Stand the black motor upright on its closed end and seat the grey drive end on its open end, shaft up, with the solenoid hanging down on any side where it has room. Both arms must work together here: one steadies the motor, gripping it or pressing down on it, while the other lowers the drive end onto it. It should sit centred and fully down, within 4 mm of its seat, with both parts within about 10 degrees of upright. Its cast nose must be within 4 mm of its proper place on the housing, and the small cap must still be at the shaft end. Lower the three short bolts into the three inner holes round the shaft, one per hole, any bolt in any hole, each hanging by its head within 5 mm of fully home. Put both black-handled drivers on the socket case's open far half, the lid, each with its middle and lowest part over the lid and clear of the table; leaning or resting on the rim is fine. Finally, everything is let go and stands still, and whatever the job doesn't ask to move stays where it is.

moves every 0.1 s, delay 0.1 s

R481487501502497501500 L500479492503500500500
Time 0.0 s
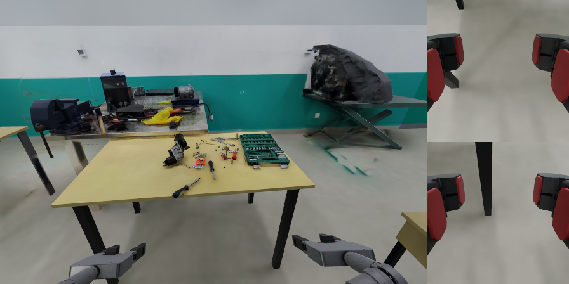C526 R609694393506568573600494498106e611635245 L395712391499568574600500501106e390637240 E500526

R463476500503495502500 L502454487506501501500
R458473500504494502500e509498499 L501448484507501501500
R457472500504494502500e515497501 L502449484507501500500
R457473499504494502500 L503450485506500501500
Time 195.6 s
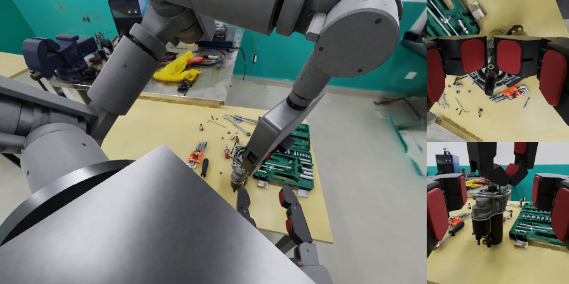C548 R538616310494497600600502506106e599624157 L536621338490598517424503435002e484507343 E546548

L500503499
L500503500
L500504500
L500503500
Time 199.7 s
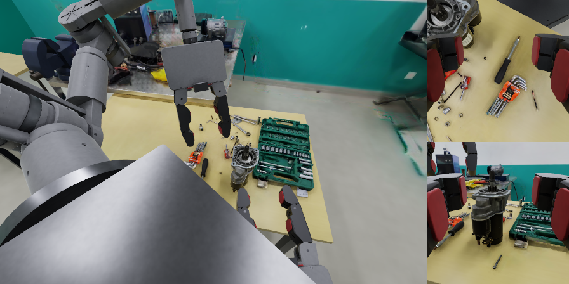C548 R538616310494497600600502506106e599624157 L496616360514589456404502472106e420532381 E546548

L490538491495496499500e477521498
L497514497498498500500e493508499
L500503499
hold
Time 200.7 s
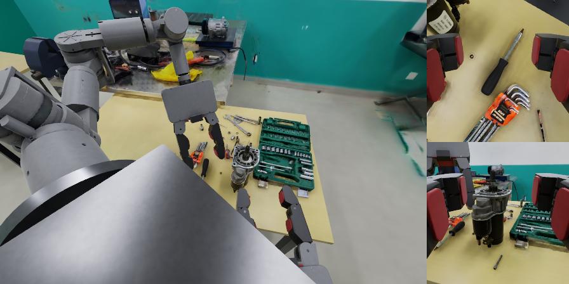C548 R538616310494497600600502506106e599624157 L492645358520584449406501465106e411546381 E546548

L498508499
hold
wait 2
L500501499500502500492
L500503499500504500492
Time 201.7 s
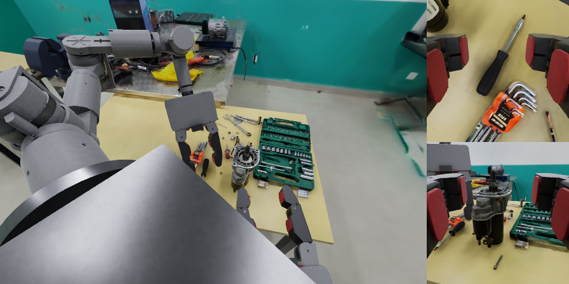C548 R538616310494497600600502506106e599624157 L493653358518584448405502470095e414548382 E546548

L500504498500504500500
L500504498500505500507
L500504499500505500500
L500504499500504500500
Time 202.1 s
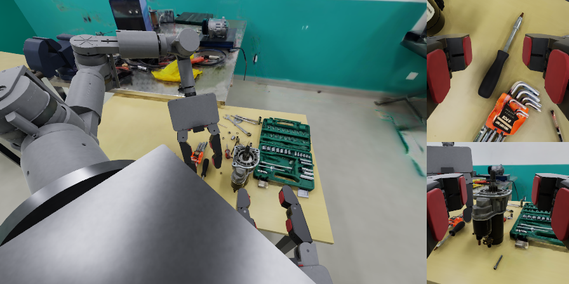C548 R538616310494497600600502506106e599624157 L493654357515583447403502476088e418548383 E546548

L500504499500504500495
L500504499500505500490
L501504499500505500506
L501504499500504500500
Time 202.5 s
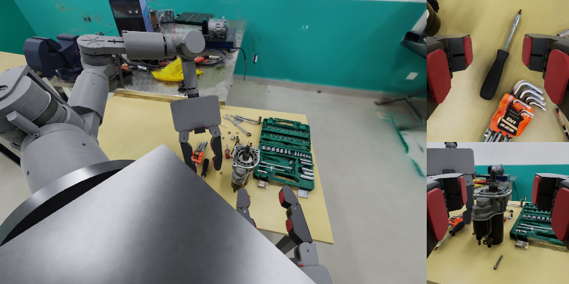C548 R538616310494497600600502506106e599624157 L493656357512584446402502482084e422548383 E546548

L500503498500504500500
L500503499500505500496
L500504499500505500500
L500504498500504500500
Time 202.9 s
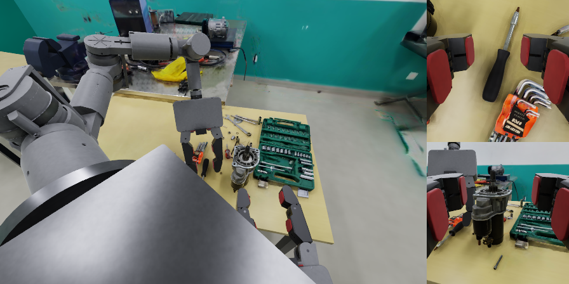C548 R538616310494497600600502506106e599624157 L493657357508584446401502488077e426549384 E546548

L500504499500504500500
L500504499500504500508
L500504499500505500493
L500504499500505500491
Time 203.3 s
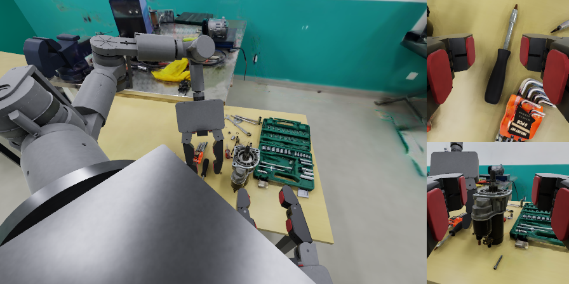C548 R538616310494497600600502506106e599624157 L493659356505584445400502494066e429549384 E546548

L501503499500504500507
L501503499499504500500
L500504498499504500500
L500504499500503500496
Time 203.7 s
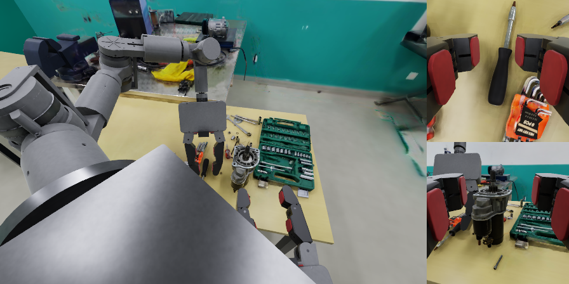C548 R538616310494497600600502506106e599624157 L494660356502583445400503500059e434550384 E546548

L500504499
L500503500500500500507
L500503500500500500492
L500504500
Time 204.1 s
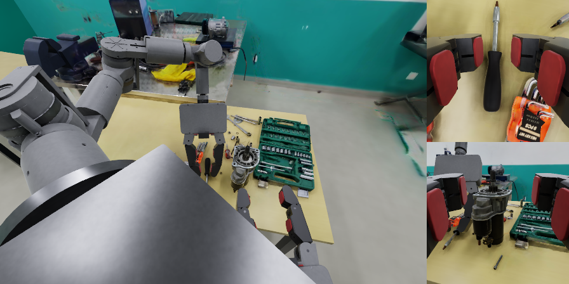C548 R538616310494497600600502506106e599624157 L494661355501583444400502502045e435551384 E546548

L500504500500500500511
L500502500500500500460
L500500500500501500460
L500500500500501500483
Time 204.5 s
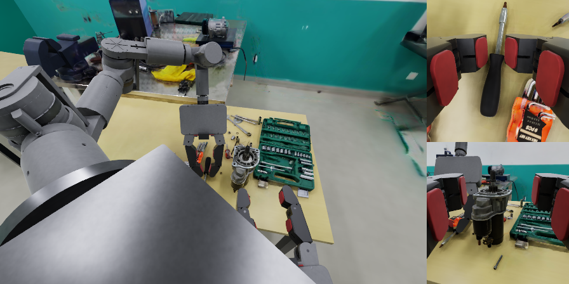C548 R538616310494497600600502506106e599624157 L494662355501583444400502501016e435551384 E546548

hold
hold
hold
hold
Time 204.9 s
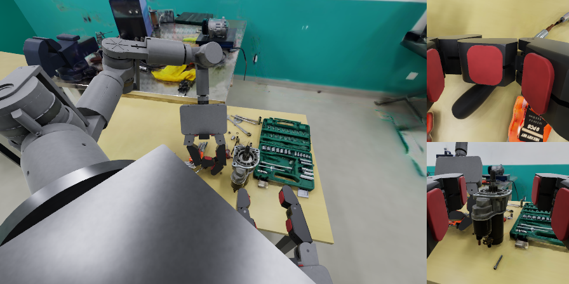C548 R538616310494497600600502506106e599624157 L494662356501583444400503502000e435551384 E546548

L499501500
hold
L501502500
hold
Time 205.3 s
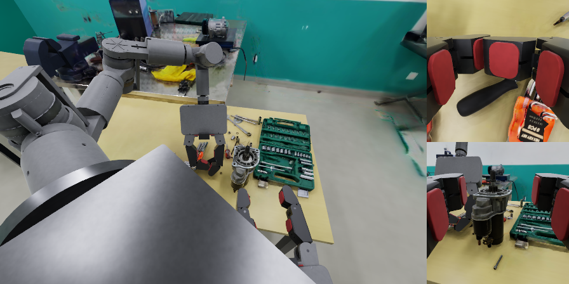C548 R538616310494497600600502506106e599624157 L494663355501583444400502502001e436551384 E546548

hold
hold
hold
hold
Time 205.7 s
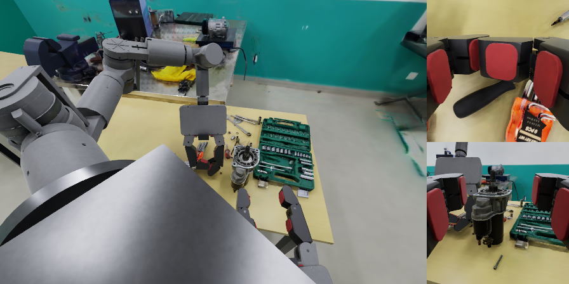C548 R538616310494497600600502506106e599624157 L493663355500583444400502502000e436551384 E546548

hold
hold
hold
hold
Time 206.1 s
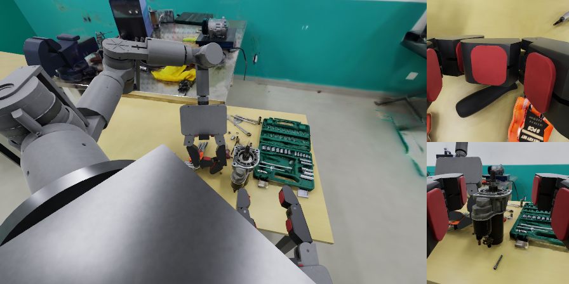C548 R538616310494497600600502506106e599624157 L494663355501583444400502502001e436551384 E546548

hold
hold
hold
hold
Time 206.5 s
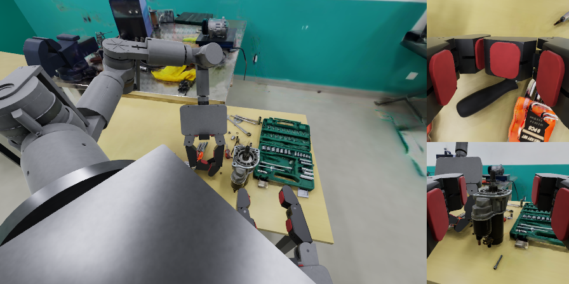C548 R538616310494497600600502506106e599624157 L494663355501583444400502502001e436551384 E546548

hold
hold
hold
hold
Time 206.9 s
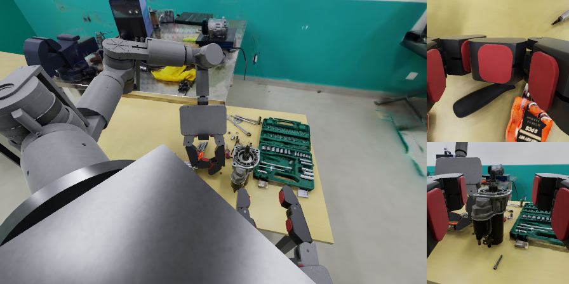C548 R538616310494497600600502506106e599624157 L493663356501583444400502502000e436551384 E546548

hold
hold
hold
hold
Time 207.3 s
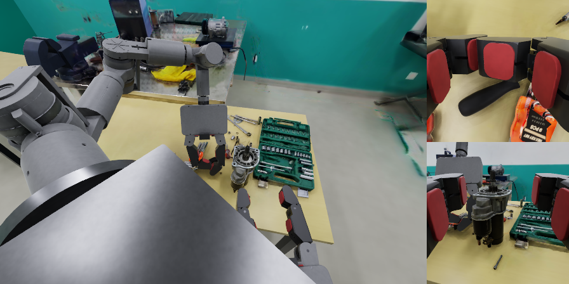C548 R538616310494497600600502506106e599624157 L494663356501583444400502502001e436551384 E546548

hold
hold
hold
hold
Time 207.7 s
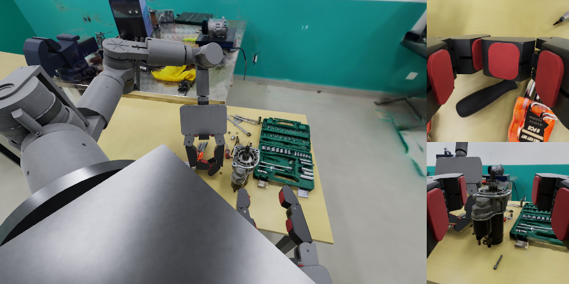C548 R538616310494497600600502506106e599624157 L494663355501583444400502502001e436551384 E546548

hold
hold
hold
hold
